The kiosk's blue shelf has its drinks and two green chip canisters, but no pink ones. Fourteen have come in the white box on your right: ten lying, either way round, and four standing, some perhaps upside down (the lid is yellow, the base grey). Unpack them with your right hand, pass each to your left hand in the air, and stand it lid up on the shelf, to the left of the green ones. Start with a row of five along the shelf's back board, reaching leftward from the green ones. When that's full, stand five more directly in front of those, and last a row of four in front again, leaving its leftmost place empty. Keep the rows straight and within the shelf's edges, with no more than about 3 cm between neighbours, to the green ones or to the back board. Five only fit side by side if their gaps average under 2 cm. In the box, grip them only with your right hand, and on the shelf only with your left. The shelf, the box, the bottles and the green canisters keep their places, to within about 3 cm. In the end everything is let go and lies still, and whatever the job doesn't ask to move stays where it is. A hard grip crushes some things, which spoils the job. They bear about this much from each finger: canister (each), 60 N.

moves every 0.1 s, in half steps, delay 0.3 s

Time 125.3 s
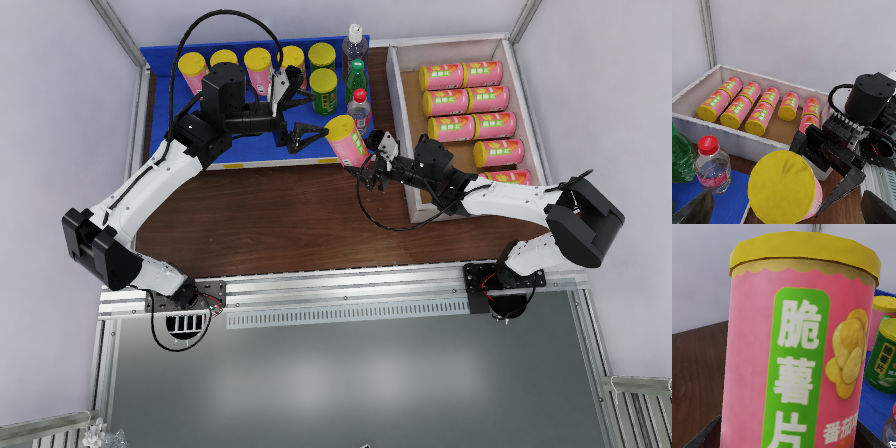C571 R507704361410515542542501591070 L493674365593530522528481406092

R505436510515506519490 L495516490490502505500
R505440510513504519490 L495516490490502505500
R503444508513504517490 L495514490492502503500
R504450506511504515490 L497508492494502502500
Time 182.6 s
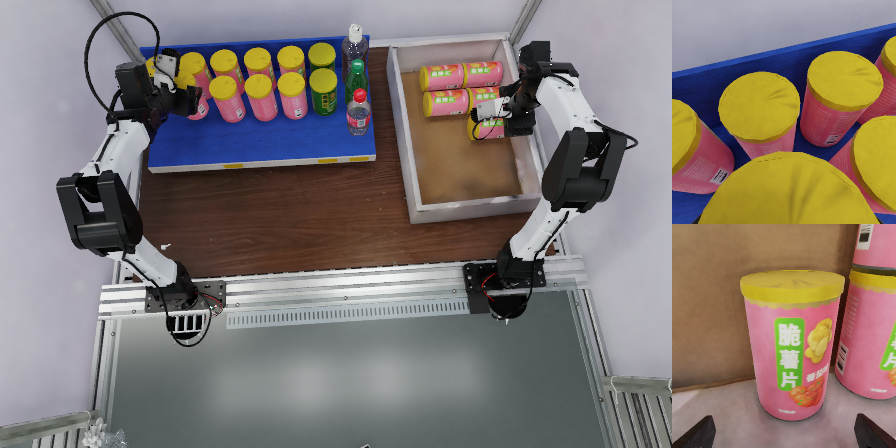C571 R609733400507597524492477597084 L406715414523558578596499473068

R500498504 L502496500
R500498504 L500496500
hold
hold
hold
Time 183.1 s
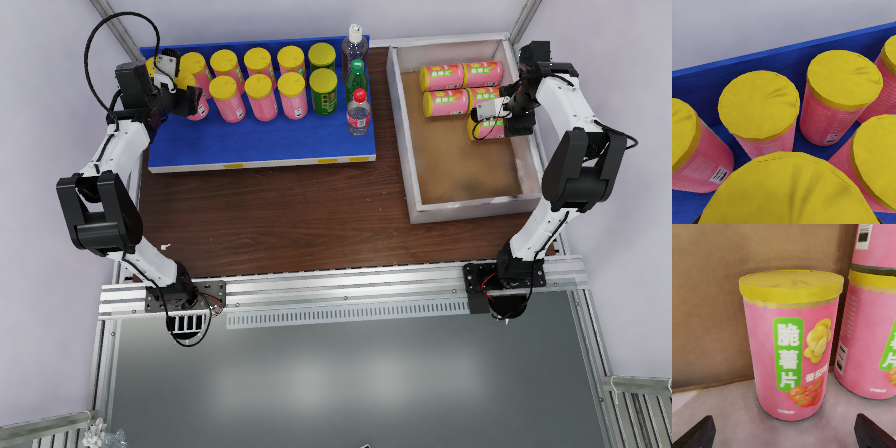C571 R609733401507597524492476597084 L406715414523558578596499473068

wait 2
R501520508 L504516506
R503544516 L507532512
R506574524 L509544517
R510598531 L511550523
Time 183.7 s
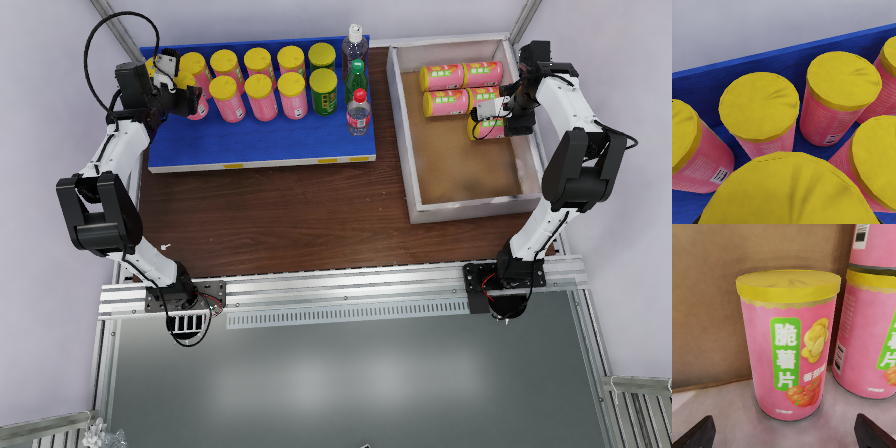C571 R609733401507597525492476597084 L406714414523558578596499473068

R510598531 L510554525
R512584531 L509556523
R510548527 L505544518
R509522521 L503532516
